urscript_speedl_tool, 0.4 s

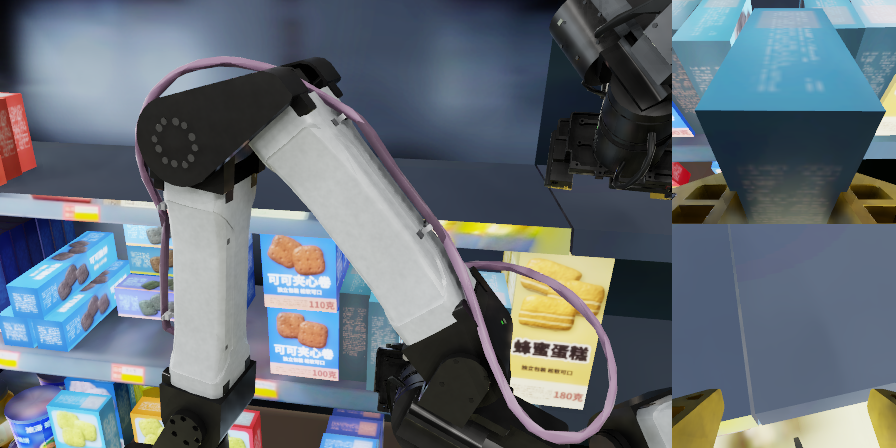R 289 181 553, 29 65 71, 93 -1 -37, 76. L 101 375 501, 16 40 90, 98 1 -18, 34. Camera 487, 0 38 93, 100 0 0

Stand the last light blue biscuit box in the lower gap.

speedl(in_tool([0.000, 0.000, 0.000, 0.00, 0.00, 0.00]), a=5) # right
rq_move(50) # right
speedl(in_tool([-0.007, 0.001, 0.023, 0.02, 0.16, -0.01]), a=5) # left
rq_move(193) # left
